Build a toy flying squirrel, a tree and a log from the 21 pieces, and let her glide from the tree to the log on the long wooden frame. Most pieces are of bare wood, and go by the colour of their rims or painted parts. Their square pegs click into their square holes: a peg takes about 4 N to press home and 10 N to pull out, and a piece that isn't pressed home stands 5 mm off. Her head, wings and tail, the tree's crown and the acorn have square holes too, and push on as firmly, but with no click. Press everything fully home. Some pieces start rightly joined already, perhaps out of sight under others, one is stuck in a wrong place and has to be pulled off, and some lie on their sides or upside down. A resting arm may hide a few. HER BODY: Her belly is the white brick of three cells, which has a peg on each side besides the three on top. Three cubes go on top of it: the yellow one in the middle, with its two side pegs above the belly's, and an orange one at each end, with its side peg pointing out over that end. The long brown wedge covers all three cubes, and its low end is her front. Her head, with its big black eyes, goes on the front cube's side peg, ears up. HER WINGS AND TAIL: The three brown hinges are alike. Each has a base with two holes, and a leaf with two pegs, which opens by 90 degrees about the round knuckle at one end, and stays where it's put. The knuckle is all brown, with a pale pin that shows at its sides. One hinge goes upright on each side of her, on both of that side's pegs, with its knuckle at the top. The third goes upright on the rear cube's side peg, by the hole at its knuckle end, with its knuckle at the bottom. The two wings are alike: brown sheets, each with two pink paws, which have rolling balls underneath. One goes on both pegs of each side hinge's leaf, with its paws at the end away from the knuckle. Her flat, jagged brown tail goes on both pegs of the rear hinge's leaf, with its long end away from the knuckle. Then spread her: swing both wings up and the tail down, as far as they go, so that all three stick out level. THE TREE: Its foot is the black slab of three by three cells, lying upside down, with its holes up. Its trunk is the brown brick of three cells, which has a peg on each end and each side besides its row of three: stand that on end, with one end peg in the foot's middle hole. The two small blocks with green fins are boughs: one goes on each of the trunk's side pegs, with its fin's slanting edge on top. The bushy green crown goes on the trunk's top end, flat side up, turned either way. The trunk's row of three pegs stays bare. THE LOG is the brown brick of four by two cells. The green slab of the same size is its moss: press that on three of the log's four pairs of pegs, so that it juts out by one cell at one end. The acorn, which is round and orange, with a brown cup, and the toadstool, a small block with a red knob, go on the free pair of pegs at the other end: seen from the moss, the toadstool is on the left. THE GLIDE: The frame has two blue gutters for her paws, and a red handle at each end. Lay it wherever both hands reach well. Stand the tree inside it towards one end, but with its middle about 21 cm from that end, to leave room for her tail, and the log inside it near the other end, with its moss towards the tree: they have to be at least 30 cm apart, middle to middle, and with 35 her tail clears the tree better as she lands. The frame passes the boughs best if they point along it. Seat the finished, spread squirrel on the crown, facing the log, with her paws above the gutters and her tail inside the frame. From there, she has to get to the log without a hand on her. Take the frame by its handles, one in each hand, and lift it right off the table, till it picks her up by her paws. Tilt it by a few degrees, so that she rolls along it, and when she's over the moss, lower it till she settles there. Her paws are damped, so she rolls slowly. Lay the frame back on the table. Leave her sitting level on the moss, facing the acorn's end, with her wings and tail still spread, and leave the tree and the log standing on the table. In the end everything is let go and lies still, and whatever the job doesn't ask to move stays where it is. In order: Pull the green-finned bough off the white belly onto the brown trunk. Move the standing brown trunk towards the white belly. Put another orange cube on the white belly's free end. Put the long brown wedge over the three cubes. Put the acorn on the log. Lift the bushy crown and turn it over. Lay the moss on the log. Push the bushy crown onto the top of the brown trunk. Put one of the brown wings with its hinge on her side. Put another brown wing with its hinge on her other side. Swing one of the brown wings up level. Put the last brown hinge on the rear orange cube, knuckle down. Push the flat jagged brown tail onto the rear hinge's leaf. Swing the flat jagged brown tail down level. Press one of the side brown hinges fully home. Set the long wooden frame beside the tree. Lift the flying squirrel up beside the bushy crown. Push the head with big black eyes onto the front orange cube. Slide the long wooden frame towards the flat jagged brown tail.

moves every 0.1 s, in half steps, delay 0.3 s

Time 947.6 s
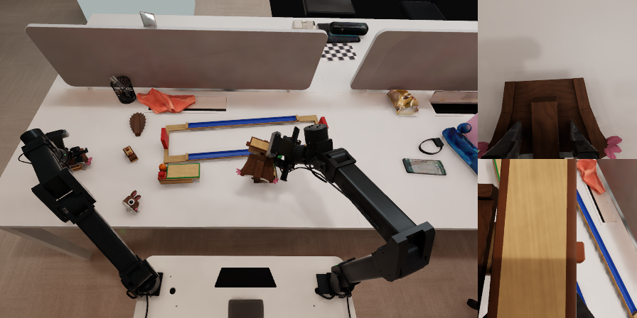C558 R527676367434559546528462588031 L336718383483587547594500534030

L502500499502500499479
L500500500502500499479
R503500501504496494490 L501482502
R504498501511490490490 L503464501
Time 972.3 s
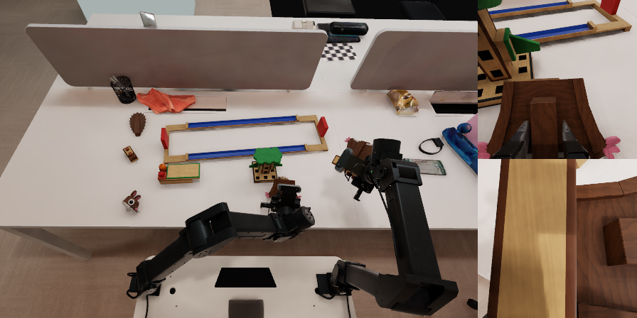C558 R603680348521586547549449571031 L544718349511541590599500488022

L500500500500500500479
L500480500
L500462500
L508440491497506497490
L518422483494512494490
L527432468485524494490
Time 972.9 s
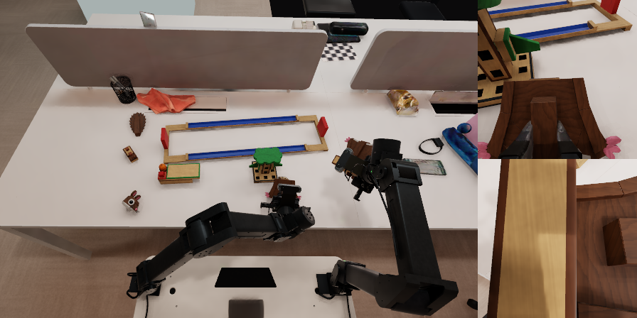C558 R603680348521586547549449571031 L544718349510542590599501488022

L530450458480532498490
L524468454475534502490
L519474456474534505490
L507474458474534505490
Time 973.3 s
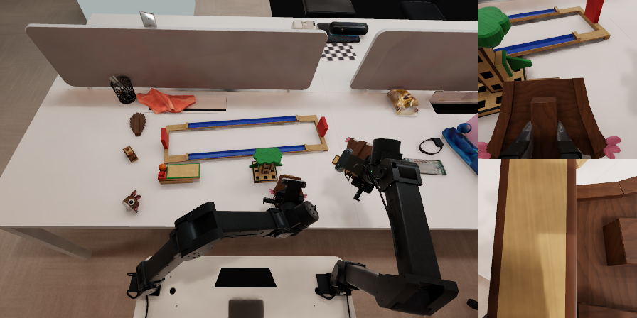C558 R603680348521586547549449571031 L548705345523549584597496476022

L498474458472534505490
L487478462471530508490
L477484464470528510490
L463486466468526513490
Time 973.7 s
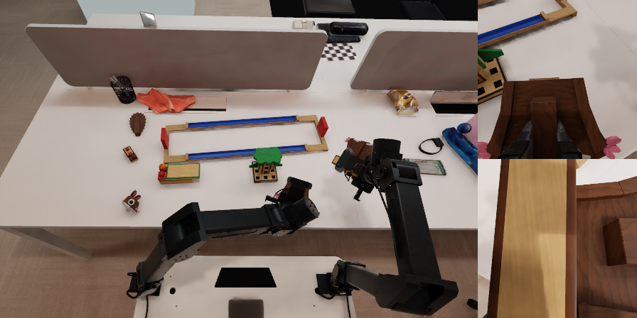C558 R603680348521586547549449571031 L550701337538564567590493456022

L454486469468524513490
L438490475467520515490
L429496478464516519490
L423500484467510520490
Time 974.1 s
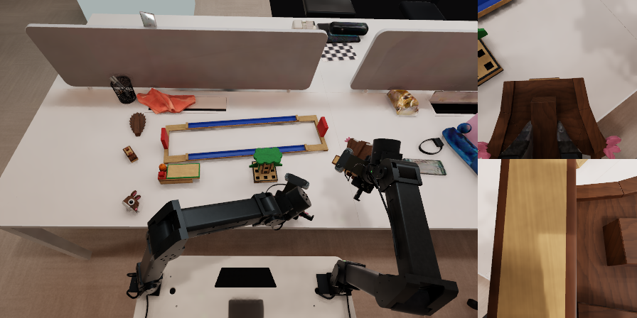C558 R603680348521586547549449571031 L544700331541579546583489445022

L420502489469504519490
L438500492475502515490
L440500493477500514490
L433502495476496517490
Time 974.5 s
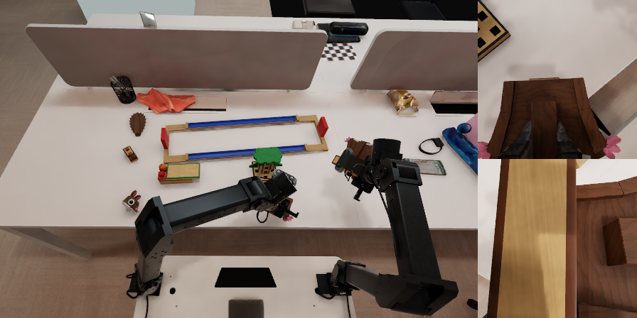C558 R603680348521586547549449571031 L530700329533591526581487443022

L434500497478496516490
L430502499478492516490
L427502497479492518490
L434502497480492515490
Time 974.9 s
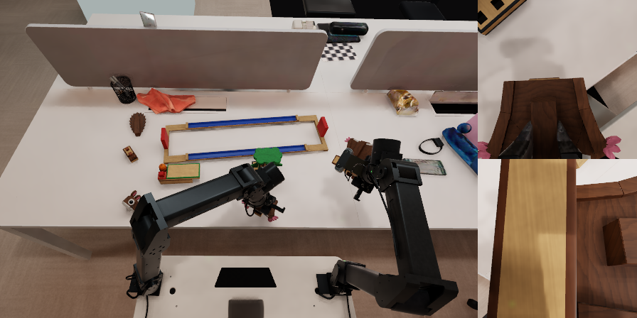C558 R603680348521586547549449571031 L518701330522597513584488447022

L431502502481490517490
L427504504479488520490
L433508502482488521490
L437510501484490520490
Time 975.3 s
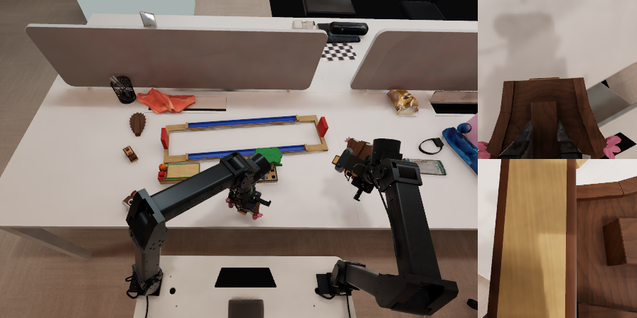C558 R603680348521586547549449571031 L505702331512599503588491454022

L441510501486490520490
L462516500490494514490
L482522498494498508490
L497522499506500498490
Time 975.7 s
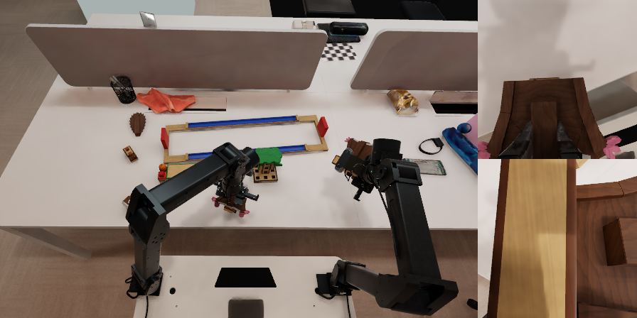C558 R603680348521586547549449571031 L495703333502600495592497461022

L502520506515500495490
L506512511522500490490
L509510514526500489490
L509512514526500489490
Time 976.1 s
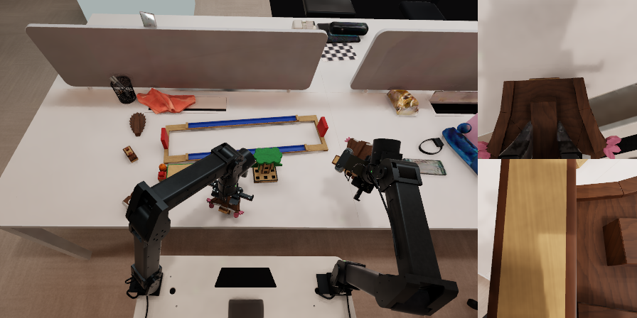C558 R603680348521586547549449571031 L491707334499600495593500463022

L508514512525498492490
L508516512522498490490
L506516511522498490490
L505518509522498490490
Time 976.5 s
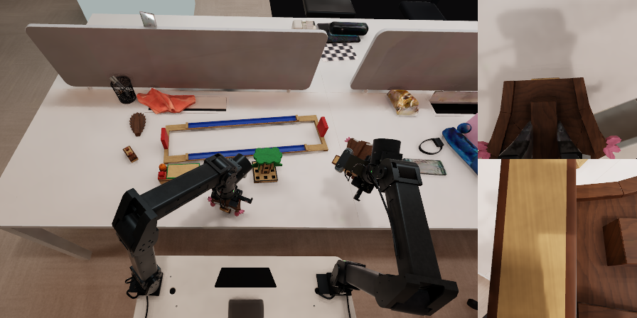C558 R603680348521586547549449571031 L492709336506599514592500462022

L506518506522500490490
L506520504522500490490
L506520504520500491490
L503512501511500496490
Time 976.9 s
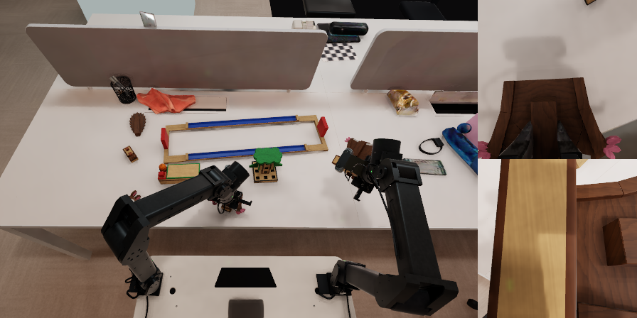C558 R603680348521586547549449571031 L493713339512595529593500462022

L502510499509500497490
L502512499511498496490
L502510499509498497490
L502512499509500495490
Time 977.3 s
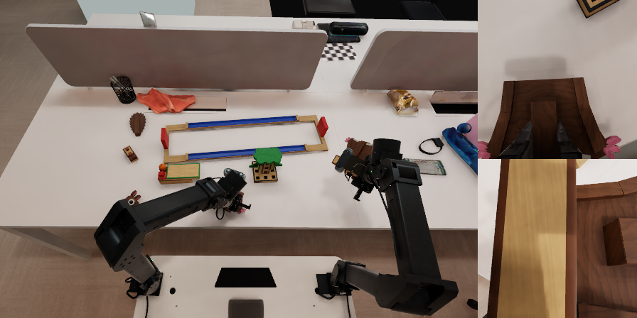C558 R603680348521586547549449571031 L494715340516591539593500462022

L502512499511500494490
L502510499508500497490
L501508497
L501504497
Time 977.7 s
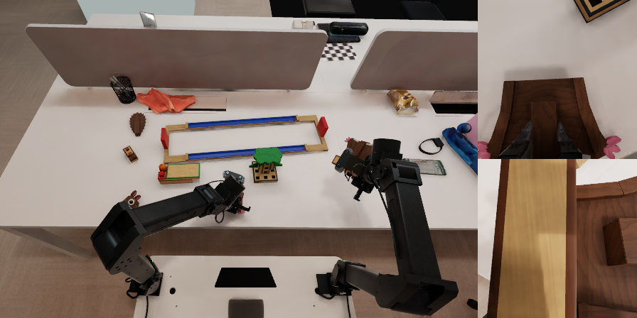C558 R603680348521586547549449571031 L494718340519587546593500463022

L501504497
L501504497
L501504497
L501504497
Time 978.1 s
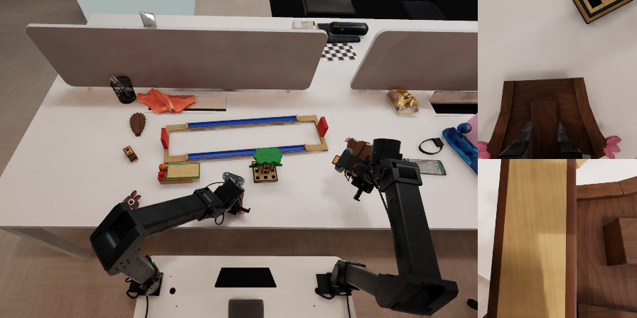C558 R603680348521586547549449571031 L494718340519586547593500463022

L501504497
L501504497
L501504497
L501504497
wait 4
R485506505499496509490 L500484500
R470510512497492516490 L500466500502500499490
R449516517495486527490 L507444502510504499490
R436518516491482535490 L515426507522508497490
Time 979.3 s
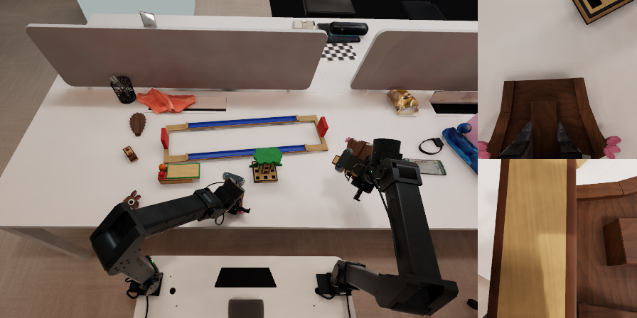C558 R603680348521586547549450571031 L494718340519586547593500462022

R429518514490480539490 L530436515533514497490
R427516510490482539490 L540452518539518497490
R427510508489482542490 L548458522544518493490
R428506506489482542490 L550452523545516491490
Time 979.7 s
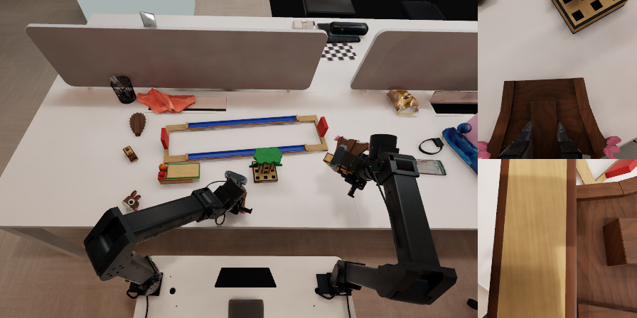C558 R593683352500590544550462578031 L498710339524582552590501457022

R427504504490484544490 L555444524549514489490
R427500502488484544490 L556440521549512489490
R426494500488484544490 L554438515549510488490
R425490498488484546490 L553434512548508486490
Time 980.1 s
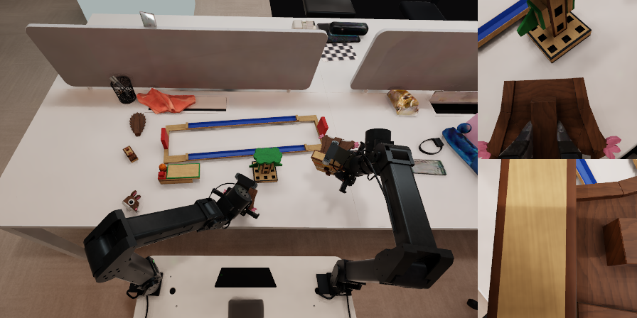C558 R582685355474589538549478584031 L507706340535567566584510446022

R427486497486486547490 L551428508547506484490
R429482497487486549490 L551422506547504484490
R431478496487488549490 L547418501549500481490
R433472495485488549490 L543418496548498479490
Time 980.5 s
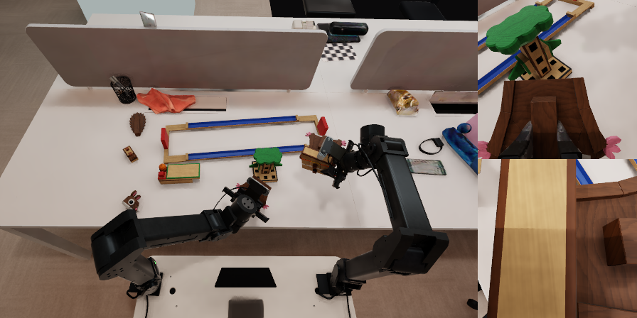C558 R570684357451582530545495589031 L518699340545545577579519442022

R435468497485488549490 L539416491545496478490
R439464495486490551490 L535414486545494476490
R449466492488492544490 L528420482542492475490
R459468493490494537490 L521426482538490474490
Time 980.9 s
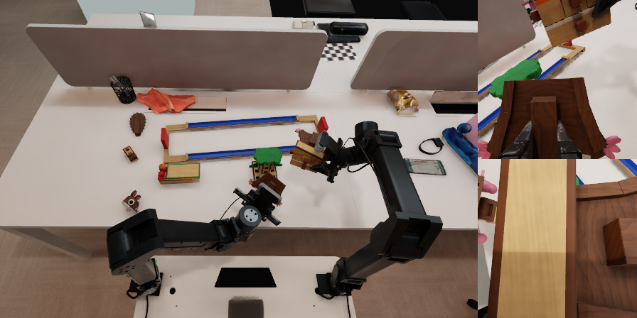C558 R561682359430568521539512591031 L528689338551519584579527445022

R470474491491494529490 L511438490528490478490
R480480490494496519490 L511448494526488476490
R485484488494496515490 L514458497525486474490
R486484490496498512490 L511464496522488478490
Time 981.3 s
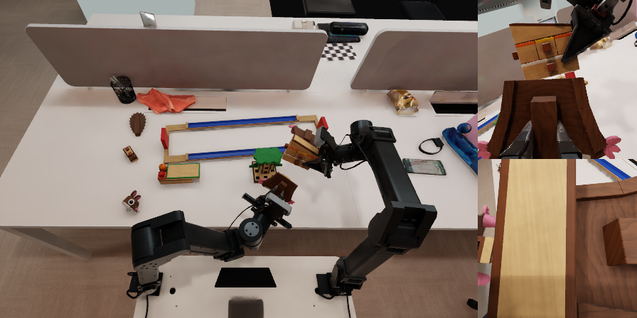C558 R555678360419556516534523591031 L534680334551494586583529453022

R486486490496498512490 L502468506514492485490
R488486489498498511490 L499476515507494489490
R490490491497498510490 L500484519504496494490
R494494494 L502488518502498495490
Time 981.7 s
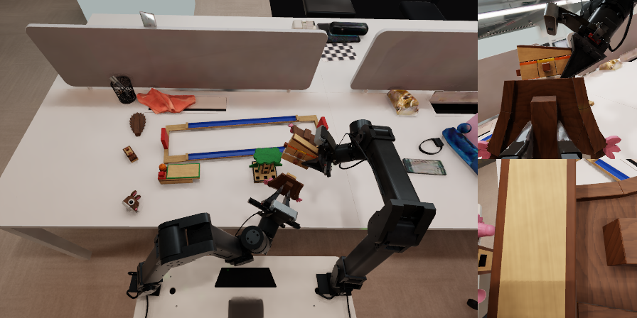C558 R554678360417554515533524591031 L537677333545479587588526461022

R497496497 L504486518504498494490
L505486515504500494490
L501484510
L498480505
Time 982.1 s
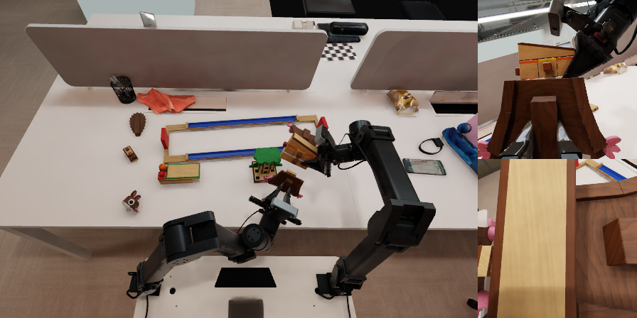C558 R553676359415551514531527591031 L538677336543477588589525463022

L499482503
L499482503
L499480503
L499482503
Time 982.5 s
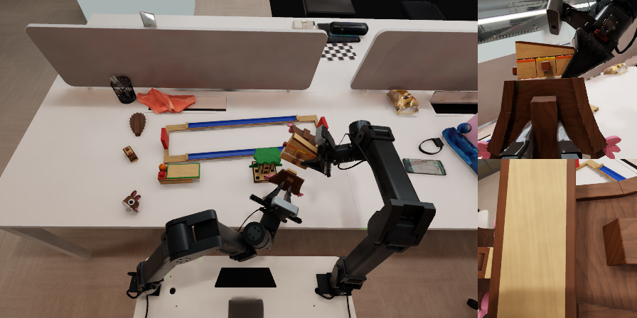C558 R553676358415551514531527591031 L538678337543477587589525463022

L497484503
L496488501
L498492501
L500496500
hold
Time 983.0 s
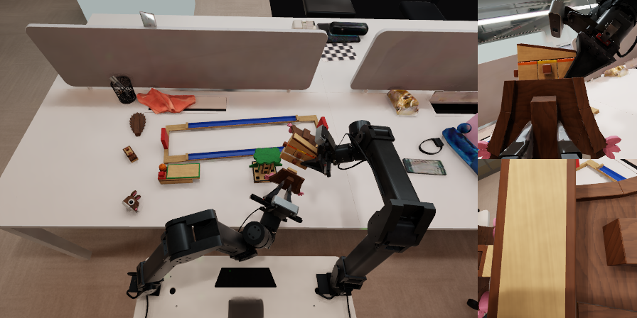C558 R553676358415551514531527591031 L538677337543476587590524463022

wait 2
L510478511
L519460523498498501490
L524452528
L525458530
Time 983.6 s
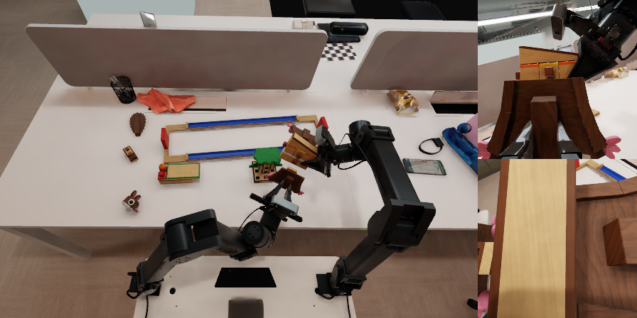C558 R553676358415551514531527591031 L539675338542475587590524463022

L518482521
L511500513
L504508507
L503506503
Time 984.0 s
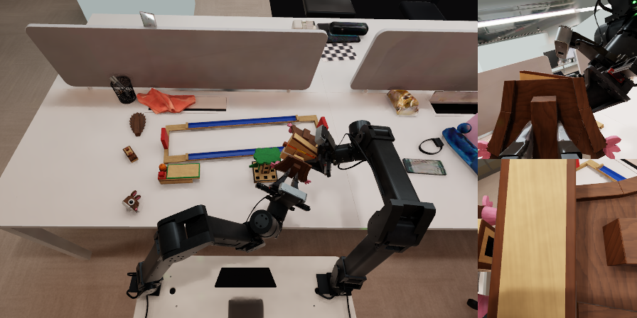C558 R553676358415551514531527591031 L542665343541475588590523464022

L504508501
L504506501
L504506501
L503508501
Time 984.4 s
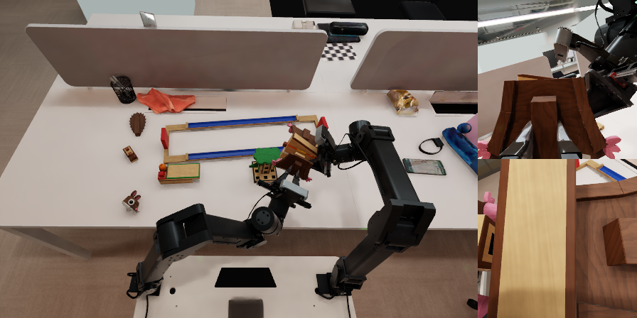C558 R553676358415551514531527591031 L543665344541475588590524464022

L502506499
hold
hold
hold
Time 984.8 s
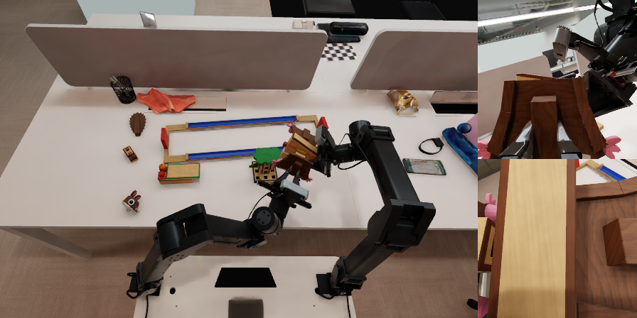C558 R553676358415551514531527591031 L543666344542476588590524464022

L500502500497500499490
L503502501
L501502504
L501500504
L499502504
L500500506
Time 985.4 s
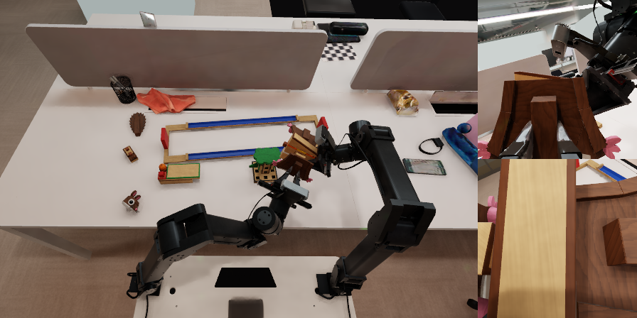C558 R553676358415551514531527591031 L543666344542477588590523463022

L500500506
L501500508
L501502508
L501502508
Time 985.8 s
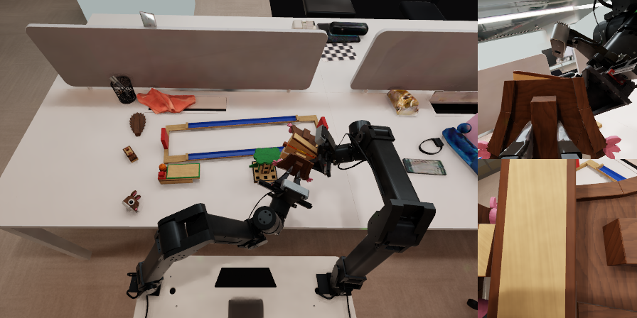C558 R553676358415551514531527591031 L544667345542477588590523463022

R495496491499498503490 L498508513499498503490
R488494485495496504490 L496518520496496506490
R483490476494494506490 L495528527494494508490
R479486469491494510490 L493538536494492513490
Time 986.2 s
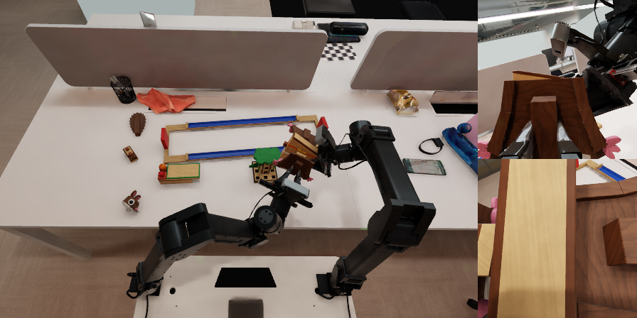C558 R553676359415551514531527591031 L544667345542477588590523463022

R473482463487492513490 L489546542491490518490
R465476455486490515490 L484552546490488520490
R466474457488490515490 L482548540491488518490
R471474464489492517490 L483544531491488518490
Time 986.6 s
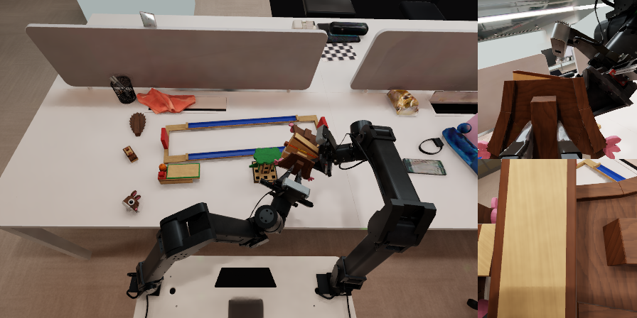C558 R554677359416552514532527591031 L545667346542477588590522463022

R471474464489492517490 L483542531493488517490
R471474464489492517490 L483544531493488517490
R478480472492494513490 L487532524494490513490
R482482479495496510490 L489524518495492510490
R483486482497496510490 L491520516497494510490
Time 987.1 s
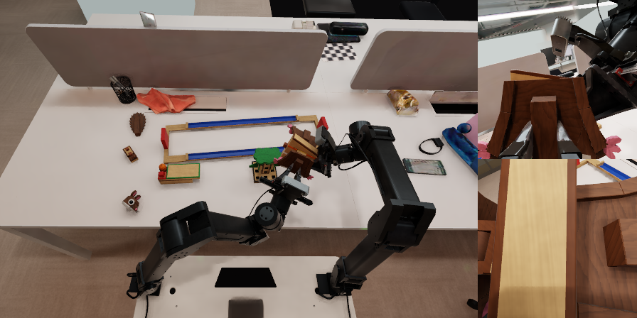C558 R553677358415552513531528591031 L545668347542477588590522463022

R487488487496496508490 L494518513496494508490
R489490491498498507490 L495514510498496507490
R489490493499498504490 L494510508498496505490
R492492496 L496506506499496504490
R496494499501500504490 L499502503499498503490
R497496503503500501490 L498500501501500502490
R496496501
R496496501
R496496499
R497496499
R497496499
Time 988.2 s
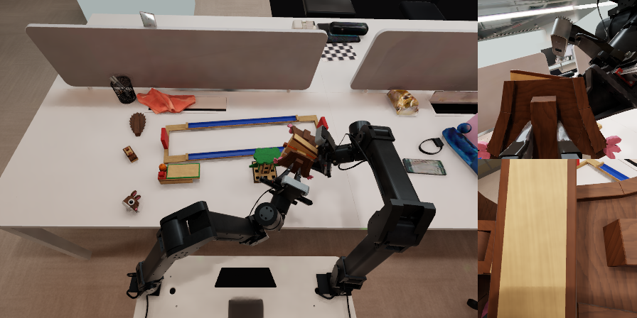C558 R553677358415551514531527591031 L544667347542477588590522463022

R497496499
R497496499
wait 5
R502496506513504495490 L499498498487496505490
R504492511526506489490 L499496496475494508490
R507490514533508485490 L497496497466490512490
R507494514533508485490 L497500499464490512490
R507494514533508485490 L497502499462490513490
R508492516532510483490 L499500496464492512490
R507490514532510483490 L497500497464490512490
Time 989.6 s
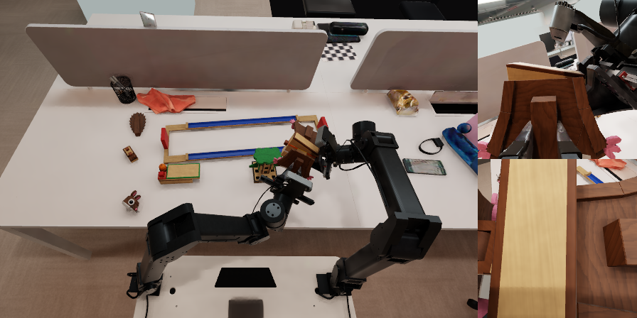C558 R554674360419552527536508593031 L544666346540495592590524463022

R507490514535508484490 L497498499463490510490
R507488514535508484490 L497500499464490512490
R505486513535508484490 L497498499464490512490
R506486513536510481490 L497498499465490510490
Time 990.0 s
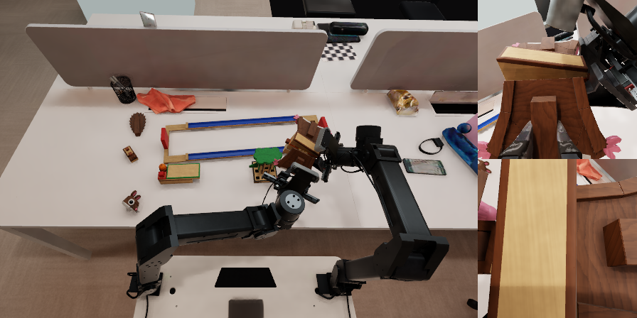C558 R555672361425552541541488591031 L545664346535516592590523462022

R506486513535510484490 L497500499465490510490
R505486513535510484490 L498500501465490510490
R505484513537510483490 L498498501465490510490
R502488512525506487490 L496500501479492505490
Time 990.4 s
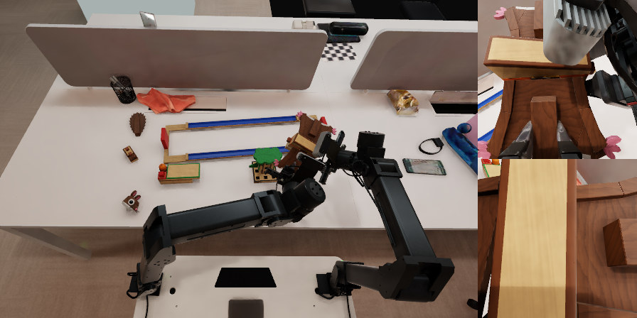C558 R557669362433548557544463582031 L545663345527542587589523461022

R501492510513502494490 L496502501492494501490
R504494511509502495490 L501498504
R505492513509502495490 L502498506
R505492513509502495490 L502496506
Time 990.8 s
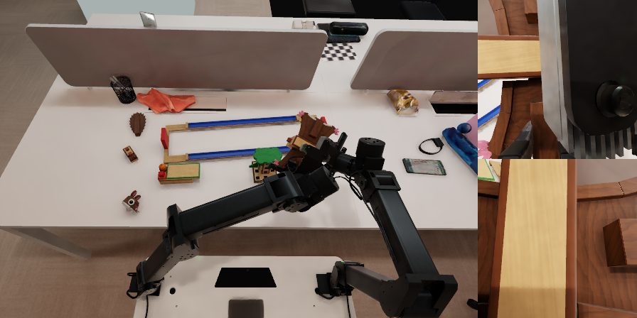C558 R557668362437544564544452576031 L544663344520557580589523461022

R505492513511502494490 L502496506
R505492513509502495490 L502496506
R504496511507502496490 L501498504
R504498507
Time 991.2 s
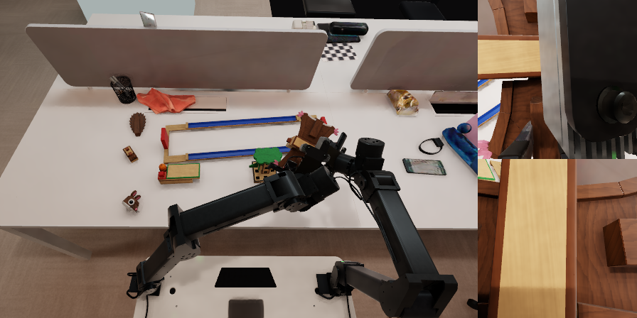C558 R557668362437543565544451575031 L544663345520557580589523462022

R504498505
R503500503
R505502502
R505502502
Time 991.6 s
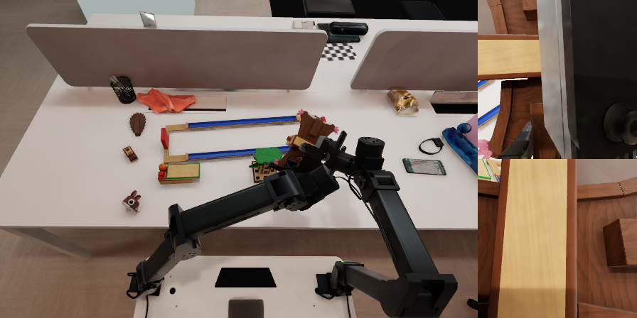C558 R557667363438542566543448574031 L544663345520556580590523462022

R503502501
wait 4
L500500500500500500523
L498502501500500500523
L498502501500500500519
hold
L491486486
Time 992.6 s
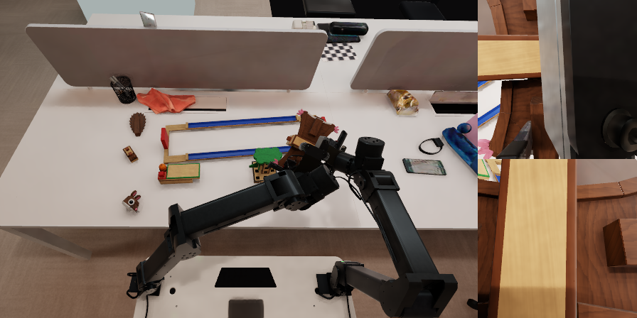C558 R557667364439543567543446573031 L545663346520556581590522463040

L485474475
L459456486498496501500
L438442504498492501500
L427450527498488501500
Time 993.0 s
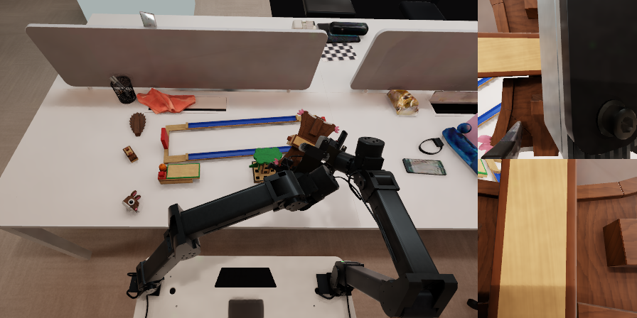C558 R557667364439543567543447573031 L544661344520556580590521462043

L429468539496488501500
L436480543495490504500
L458488527495496504500
L457490523497496503500
